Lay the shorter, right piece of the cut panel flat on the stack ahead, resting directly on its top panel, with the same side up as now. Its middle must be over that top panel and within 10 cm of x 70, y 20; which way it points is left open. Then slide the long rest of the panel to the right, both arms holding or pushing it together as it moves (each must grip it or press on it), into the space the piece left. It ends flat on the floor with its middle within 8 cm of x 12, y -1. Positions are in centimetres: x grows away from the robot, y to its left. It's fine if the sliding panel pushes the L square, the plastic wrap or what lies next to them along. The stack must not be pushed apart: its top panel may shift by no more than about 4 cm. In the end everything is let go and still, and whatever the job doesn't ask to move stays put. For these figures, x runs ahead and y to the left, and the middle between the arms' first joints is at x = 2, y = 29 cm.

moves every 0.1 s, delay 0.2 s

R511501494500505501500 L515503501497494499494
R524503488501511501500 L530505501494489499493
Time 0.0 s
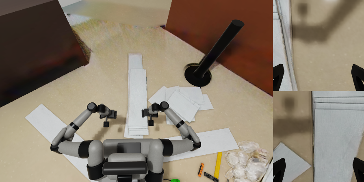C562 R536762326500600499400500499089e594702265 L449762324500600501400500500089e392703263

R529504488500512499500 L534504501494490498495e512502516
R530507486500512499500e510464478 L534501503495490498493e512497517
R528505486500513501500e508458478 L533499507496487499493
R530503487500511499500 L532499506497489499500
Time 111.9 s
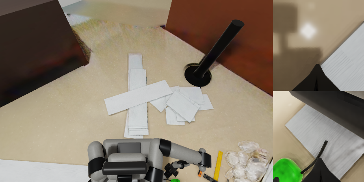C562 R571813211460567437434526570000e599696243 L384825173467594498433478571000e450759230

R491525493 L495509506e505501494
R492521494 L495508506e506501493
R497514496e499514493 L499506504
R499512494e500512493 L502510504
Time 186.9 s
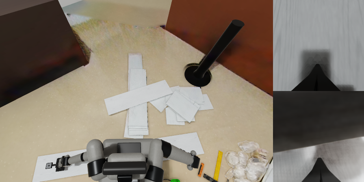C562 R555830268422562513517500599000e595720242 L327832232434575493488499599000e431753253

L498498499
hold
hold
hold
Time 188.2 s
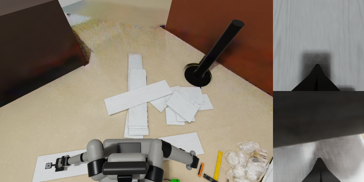C562 R556831270422562514516499599000e594722242 L326832232433574493488499599000e430753253

R501504495 L508507500500499498500
R503503496 L511507500
R507503497 L516508501500498498500
R510503498 L521511503500497497500
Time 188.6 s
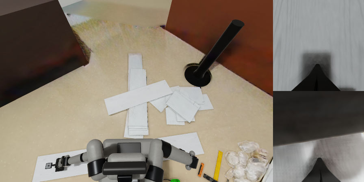C562 R556832269422561513516499599000e593723242 L326833231433574492488500599000e430753253

R511503498 L523512502501497497500
R511502498499502499500 L524512503501497496500
R511502499498503499500 L524512503501497496500
R512503499498503498500 L523512504501497495500
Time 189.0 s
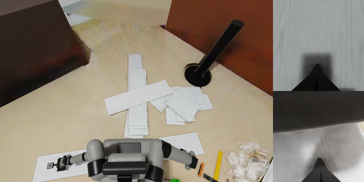C562 R559832269422561513515499599000e593724242 L329833231433573490485500599000e433753254

R514503499499503498500 L523512504501497495500
R514503499499503498500 L524512504501496495500
R515503499499504498500 L524512504501496495500
R513502498499503498500 L524511504501497495500
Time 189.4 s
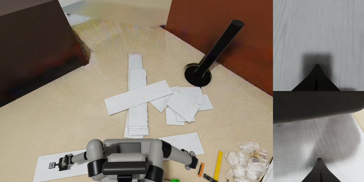C562 R563832270423562515518499598000e593724242 L333833232434574487481500598000e437753256

R514502498499503498500 L525512504502497495500
R515502498499503497500 L524512504502497495500
R516502498498503497500 L524511504501497495500
R515502498498504498500 L524511505501497494500
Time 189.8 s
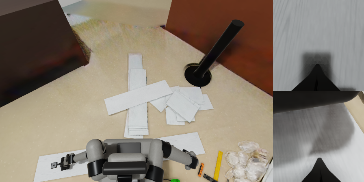C562 R566832271424563517521499598000e593724241 L337833232435575485477500597000e440753259

R515502499499503498500 L524511505501497495500
R515502498499503498500 L524511505502497495500
R514502498499503498500 L524511504502497495500
R512502497499503498500 L524511504501497495500
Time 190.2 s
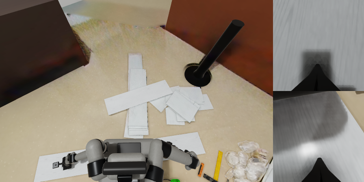C562 R571832271426565519524499597000e594724241 L341833233437576483474500597000e442752261

R512502498499503498500 L524511504501497495500e507493512
R514502498498503498500 L524511505501497495500e507493513
R515502498498503498500 L523510507502497495500
R514502498499503498500 L523510508502497495500
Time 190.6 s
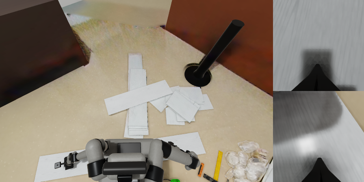C562 R575832272427566520526499596000e594724241 L346833232439577480470501595000e444751264

R513502497499503499500 L524510508502497495500
R512502497499503499500 L524510506502498495500
R510502498499503499500 L524510506502498495500
R507502499499503499500 L523510505502497494500
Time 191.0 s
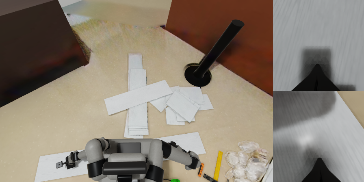C562 R581832272430568522529499596000e594724241 L350833233441578479466500594000e446750266

R510502499499503499500 L523510505502497494500
R511502499499503499500 L523510505502497495500
R512502498499503499500 L524510505502498495500
R509502498499503500500 L524510506502497495500
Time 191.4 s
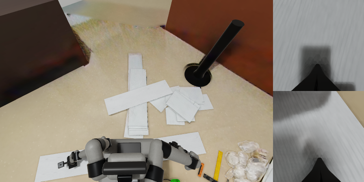C562 R585832272432569523532499595000e593725241 L353833234444580478463499593000e448749268

R509502498499503499500 L524509505502497495500
R509502498499503499500 L525509505502497494500
R510502498499504499500 L524509505502498494500
R511502499499505498500 L523509506502497495500
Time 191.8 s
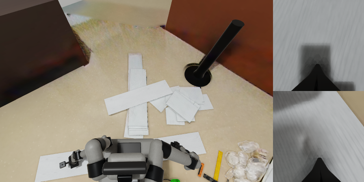C562 R589832272433570525534500594000e593726241 L357833234446581477460499592000e450747270

R509502498499505499500 L524509506502497495500
R511502498499505498500 L524509506502497495500
R512503496498505498500 L523509505502498495500
R512502498498505498500 L523509506502497495500
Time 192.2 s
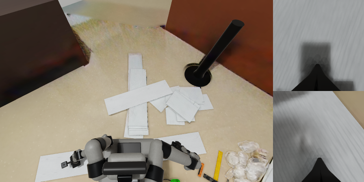C562 R593832273435571528539499592000e593726241 L362833235449583476457500590000e452746272

R515502497498506497500 L524509505502497495500
R516502497498505497500 L524509506502497495500
R516502496498505497500 L524509506502498495500
R513502497498505497500 L525509506502498495500
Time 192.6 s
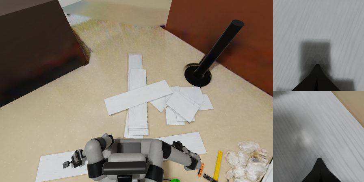C562 R596832274438572531544499590000e593726240 L365833235451584475454500589000e454745273

R512502497498505498500 L525509506503497495500
R515502497497506497500 L525508506503497494500
R513503497497505498500 L524508506502497494500
R514502497498505498500 L524508506502498495500
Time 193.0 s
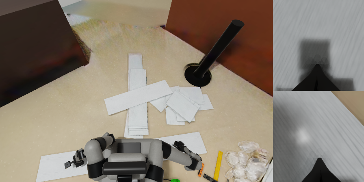C562 R601832274442574533549499587000e594725240 L369833236453585475451499587000e456744275

R514502497498505498500 L523508506503498495500e511498501
R512502496498505498500 L524508506503498495500
R511503497497505498500 L523508504502498495500
R513502497497506498500 L522508504501498496500
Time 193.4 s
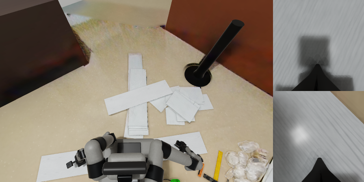C562 R605832275446576535553499585000e594725240 L374833237457587475448499585000e458742276

R515502497497506497500 L523508505502498495500
R515502496497505497500 L525508504502498495500
R514502497498505497500 L525508505502498495500
R515502497498506497500 L525508505502498495500
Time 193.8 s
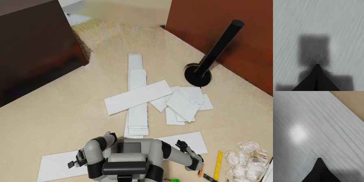C562 R609832275449578537558500582000e594724240 L377833237458587475446499584000e460742276

R516502497497506497500 L525508506502497495500
R517502497497506497500 L525507506502497495500
R517502496497506497500 L525507506502498495500
R516503495497506497500 L524507506502498495500
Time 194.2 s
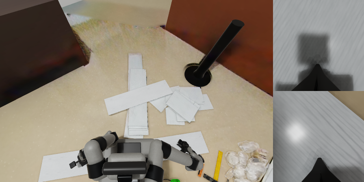C562 R612832276452579538562499578000e594724240 L381833237461588474444499583000e461740277

R512503496498504498500 L520507505502499496500
R511503496498504498500 L519507505502500496500
R509503496498504499500 L520507505502501497500
R506503497498503499500 L520507505502500497500
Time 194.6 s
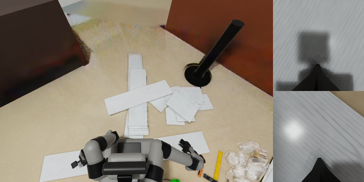C562 R617832276457581539566499575000e594724240 L385833238463589474442500581000e463739278

R506503496498503499500 L519507505502500497500
R507503497499503499500 L519507505501501497500
R509503497498503499500 L520507505501501497500
R506503496 L517507505502501497500
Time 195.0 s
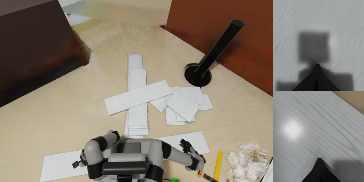C562 R619832276458582539568499573000e594724240 L387833238463589474442500581000e465738279

R501503496 L514507505502500497500
R500503497 L514507504502500497500
R500503497 L514507504502500497500e506501498
R500503497 L513507504501501497500
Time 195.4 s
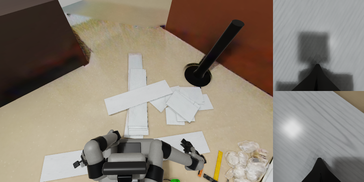C562 R621832276459583539569499573000e594724240 L389833238463589474442500582000e466738279

R500503497 L512507504501501497500
R500502497 L511506504501501497500
R500502497 L511507504501501497500
R500502498 L511507504501501497500
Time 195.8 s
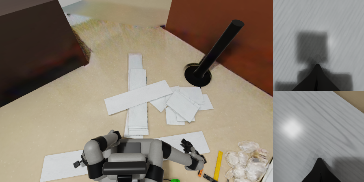C562 R621832276459583539569499573000e594725240 L389833239463589475442499582000e467738279

R500502498 L510506503501500497500
R500502498 L510506503501500497500
R499502497 L510506503501501497500
R499502497 L510506504501501497500
R500502498 L510506503501500497500
R500502498 L510506503501500497500
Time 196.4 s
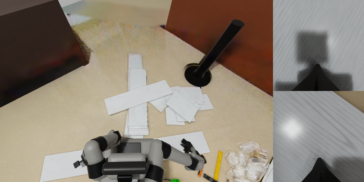C562 R621832276460583539569499572000e594724240 L389833239463589475442499582000e467738279

R500502498 L510506504501501497500
R499502497 L509506504501501497500
R499502497 L510506503501500497500
R499502497 L510506504501500497500
R499489498500498501500 L510494504500502498500
R499476498501496502500 L509481504500503499500
R489469499502492503500 L495472502500506502500
R483467504504490503500 L475468501499507506500
R470478504505489504500 L463479499498508507500
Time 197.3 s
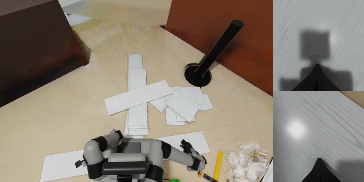C562 R619829273456582537567503574000e596721240 L394830239465591476445501583000e470736279

R467489504505490504500 L459492501499508506500
R465495501503490504500 L457497496499507505500
R463496502503490504500 L457497490497506506500
R464494503504490504500 L455496493498507506500
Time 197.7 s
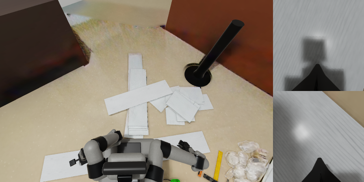C562 R607824272447578534557503582000e598713241 L382824240457588479454499589000e468738279

R467494503504491504500 L456496495498507506500
R466495501504491504500 L455495492498507506500
R464495501504491504500 L455496493498508506500
R464495501504491505500 L456495493498507507500
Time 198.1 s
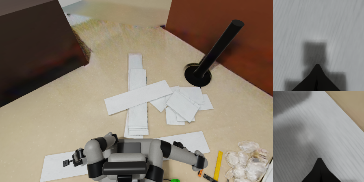C562 R592824271439574529546503589000e598712242 L368825239451585482462498593000e460744274

R465496501503491505500 L456494493498507507500
R465496502503491504500 L455494495498508507500
R461497502503491505500 L454493495498508507500
R462497502504491505500 L454493494498507506500
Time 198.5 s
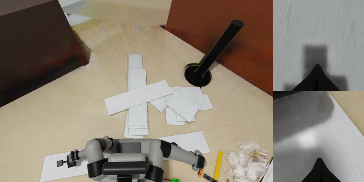C562 R579823269432569523534503594000e598711242 L353826237445582485472498596000e452749268

R465497501504492504500 L456494495498507506500
R467496501503493504500 L459492496498506507500
R476496502502494503500 L469492497499505506500
R484501503502496503500 L476498498499504504500
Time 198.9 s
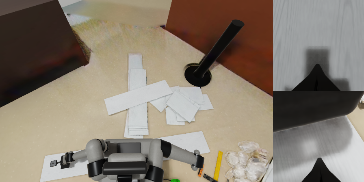C562 R564824268426565517523502597000e597713242 L339826236439579488481500598000e443752262

R487505503502497502500 L480503499500503503500
R488507502502497502500 L482503499500502503500
R492505500501497501500 L485498498499502504500
R497505500 L488498499499501503500
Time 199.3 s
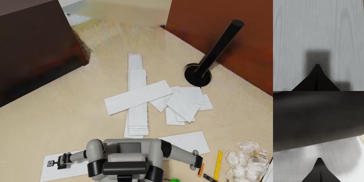C562 R557825268423562514518500598000e597715242 L332828235437577491486500599000e437753258

R500505500 L492501500
R501505501 L493501500
R500505500 L492500499
R500503500 L492498498
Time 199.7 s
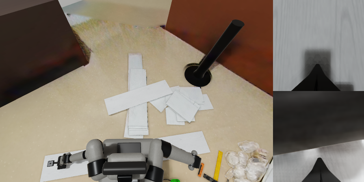C562 R556828268423562513517500599000e595718242 L331831236436577492487500599000e435753257

R500502500 L493498498
R499502500 L493498498
L493497499
R499498501 L493496499
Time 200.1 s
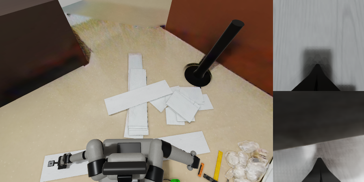C562 R556830268423562513517500599000e595721242 L331832235436577492487500599000e434753256

R500497500 L494496499
R501497501 L495496499
R501497501 L495496499
R501497501 L495496499
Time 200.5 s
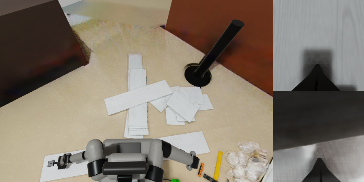C562 R555831268423562513517500599000e594721241 L330833235436576491487500599000e433753256

R501498501 L496496499
R501498501 L497496500
L497497500
L498498500
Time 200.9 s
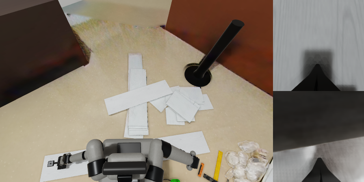C562 R555831268422561513516500599000e594721241 L330832235435576491487500599000e433753256

L499498501
L500499501
hold
hold
hold
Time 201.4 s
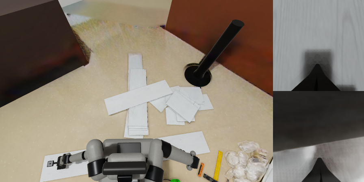C562 R555831268422561513516500599000e594722242 L329832235435575491487500599000e433753256

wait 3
R500502500 L500502500
R500503500 L500503500
R500504500 L500504500
R499506499 L500505501
R497506498 L500504499
R496506495 L502505499
R500504496 L507506498
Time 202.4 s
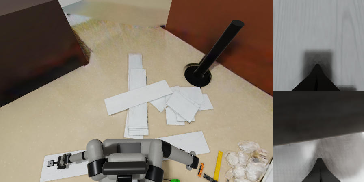C562 R556831269423562513516499599000e594722242 L329833235435575491487500599000e433753256

R503503498 L511508498501499499500
R506503499 L515509498501498498500
R508503500 L518510498501497497500
R509503500 L520510497501496497500
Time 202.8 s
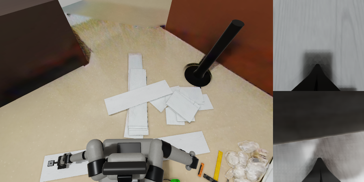C562 R556832268422561512515499599000e594723241 L329833236434574491487500599000e434753256

R510503501499503500500 L523512498500496496500
R510503501499503499500 L524513499501497496500
R509503500499503499500 L524513500501497496500
R510503500499503498500 L524513500501497495500
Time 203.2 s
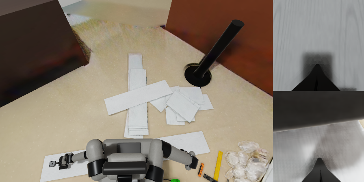C562 R560832269422561513516499599000e593724241 L333833234434574488483500599000e437753257

R512503501499503498500 L524513500501496495500
R512503501499503498500 L524513500501496494500
R514503502499503498500 L524513501501497494500
R513503501499503498500 L524513501501497495500
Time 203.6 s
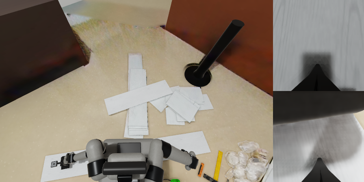C562 R562832269423562514518499598000e593724241 L336833234435574486479500598000e439753259

R513503501499503498500 L524512500501496495500
R512503501499503498500 L524512500501496495500
R513503501499503498500 L524512500501497494500
R514502501499503498500 L524512500501497494500
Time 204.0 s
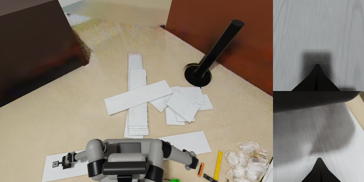C562 R566832270424563516520499598000e593724241 L340833234436575484475500597000e442752261

R513502501499503498500 L524512500501497495500
R512503500499503498500 L524512500501497495500
R512503500499503498500 L524512500501497495500e506494510
R513503499499503498500 L524512500501496495500e505493511
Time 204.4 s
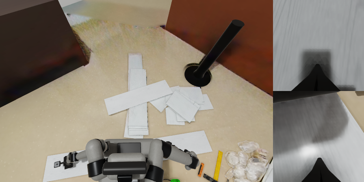C562 R570832271425564518523499597000e594724241 L344833234438577482472499596000e444752263

R513503500499503498500 L522511503502497495500
R512503500499503498500 L521511504502498495500
R511503500499503499500 L523511503502498495500
R511502500499503499500 L523511502502497495500
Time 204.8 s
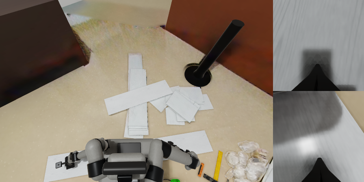C562 R574832272427566520525499597000e594724241 L348833233440578480468500595000e445750266

R511503500499503499500 L524511502502497494500
R508502499499503499500 L523511502502497494500
R509502500499503499500 L523511502502497494500
R509502500499503499500 L524511502502497495500
